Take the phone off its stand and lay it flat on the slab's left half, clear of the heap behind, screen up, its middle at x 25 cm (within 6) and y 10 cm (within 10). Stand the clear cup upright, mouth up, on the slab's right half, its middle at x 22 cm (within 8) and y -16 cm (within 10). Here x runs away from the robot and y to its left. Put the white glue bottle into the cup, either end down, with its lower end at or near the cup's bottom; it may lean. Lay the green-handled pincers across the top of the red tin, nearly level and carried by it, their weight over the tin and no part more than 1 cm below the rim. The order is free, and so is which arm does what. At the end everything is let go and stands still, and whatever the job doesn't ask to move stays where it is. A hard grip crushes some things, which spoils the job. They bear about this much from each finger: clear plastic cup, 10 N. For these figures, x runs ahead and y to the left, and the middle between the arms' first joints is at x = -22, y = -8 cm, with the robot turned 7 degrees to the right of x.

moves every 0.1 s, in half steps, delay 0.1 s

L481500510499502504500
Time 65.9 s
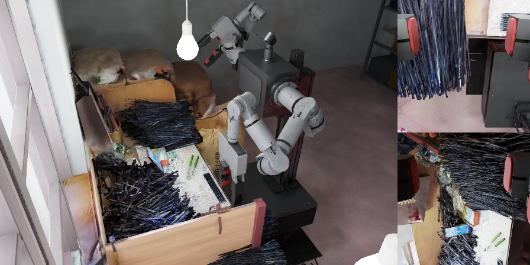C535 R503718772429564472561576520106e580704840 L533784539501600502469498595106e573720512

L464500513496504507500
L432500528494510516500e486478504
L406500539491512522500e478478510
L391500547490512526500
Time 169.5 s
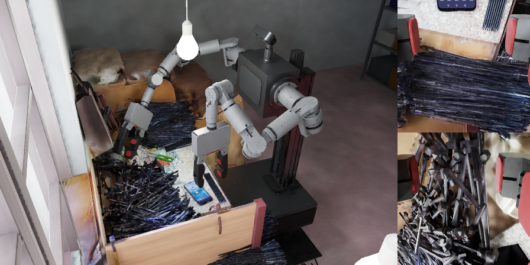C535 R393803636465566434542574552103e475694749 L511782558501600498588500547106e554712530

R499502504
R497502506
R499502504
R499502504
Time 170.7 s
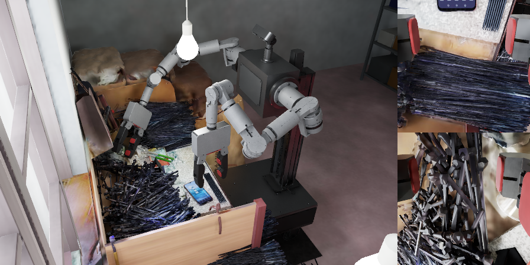C535 R391803638465566434542574552104e474695750 L511782558501600498588500547106e554712530

R499502504
R497500506
R497502506
hold
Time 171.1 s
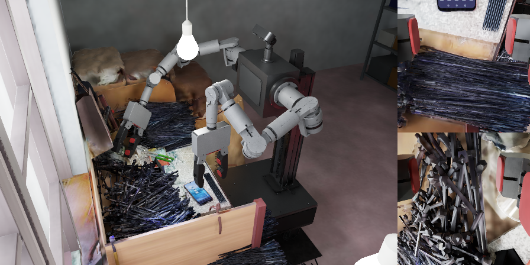C535 R390804639465566434542574552104e474695751 L511782558501600498588500547106e554712530

hold
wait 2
R500494500
R497488500
R499478501
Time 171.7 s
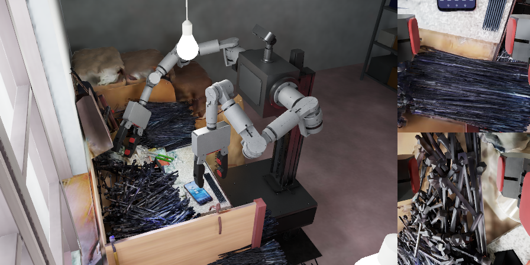C535 R390803640465567434542574552105e474695751 L511782558501600498588500547106e554712530

R504470501501498501500
R509480505516484512500
R515494508531472522500
R520504510540464527500
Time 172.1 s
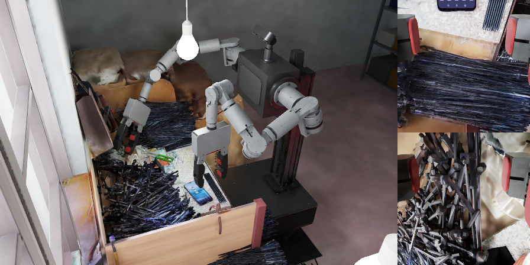C535 R391800642466570438534571561106e475690749 L511782558501600498588500547106e554712530

R525504509543458527500
R526510507543456527500
R522514512543456527500
R525520511542454525500
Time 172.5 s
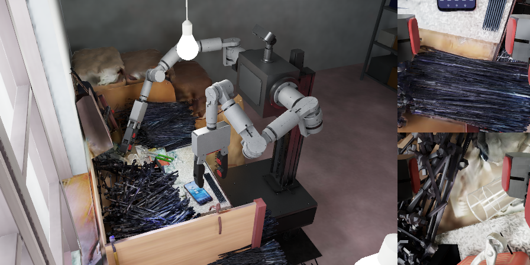C535 R396802644467581451498551586106e480684738 L511782558501600498588500547106e554712530

R527524508542452522500
R523522510536460516500
R522520509529468513500
R514516505519478509500e504514487
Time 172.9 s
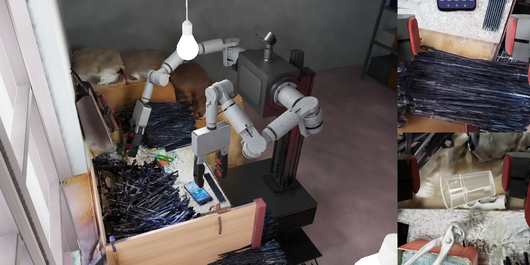C535 R400806646468588465464522590106e484685728 L511782558501600498588500547106e554712530

R509510502512486505500e497512497
R503506503506494503500
hold
hold
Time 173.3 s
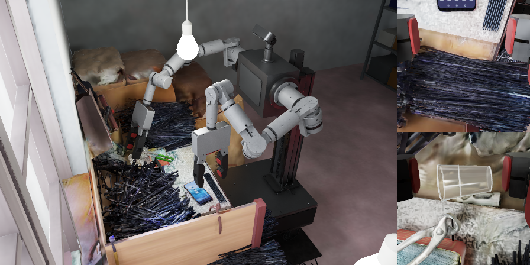C535 R402808647468590470454514588106e484687726 L511782558501600498588500547106e554712530

hold
R499512501500496500500
R497524500500490500500
R500530500500490500500
R500532500500494500500
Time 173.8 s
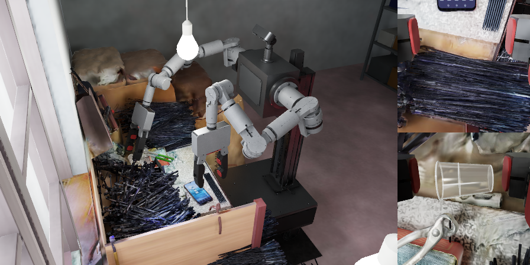C535 R402811646469590468451513586106e484690726 L511782558501600498588500547106e554712530

R500528500
R499524499
R501520499
R501518499e493516507
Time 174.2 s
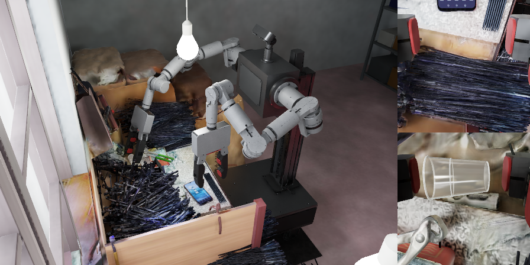C535 R402817647470590468450513585106e483694726 L511782558501600498588500547106e554712530

R500510500500500500495e492514509
R500504500500500500495
R500502500500500500489
R500502500500500500489
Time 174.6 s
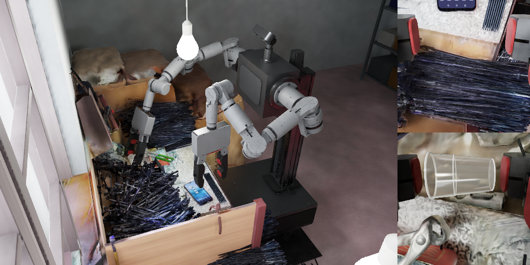C535 R402819646470590468449513585098e482696727 L511782558501600498588500547106e554712530

R500500500500500500489
R500500500500500500489
R500500500500500500496
hold
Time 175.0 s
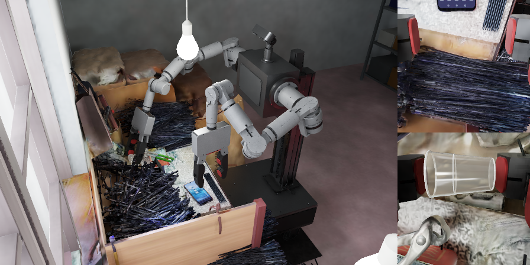C535 R402819646470590468449513585075e482696727 L511782558501600498588500547106e554712530

R500500500500500500507
hold
R500500500500500500506
hold
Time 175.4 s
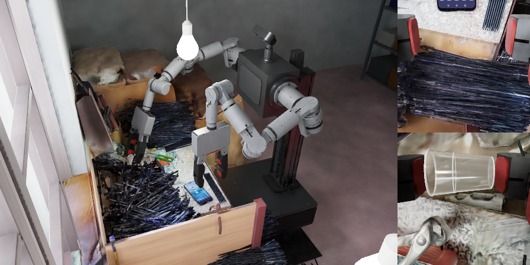C535 R402818646470590467449513585073e482696727 L511782558501600498588500547106e554712530

hold
hold
hold
R500500500500500500506
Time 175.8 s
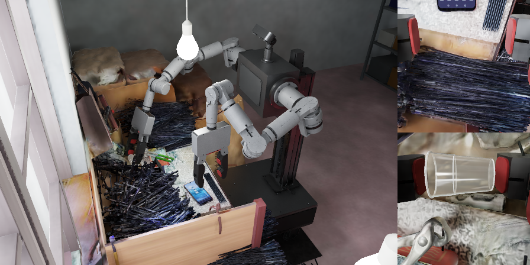C535 R402818646470589467449514585075e482696727 L511782558501600498588500547106e554712530

hold
R500500500500500500508
hold
R500502500500500500508
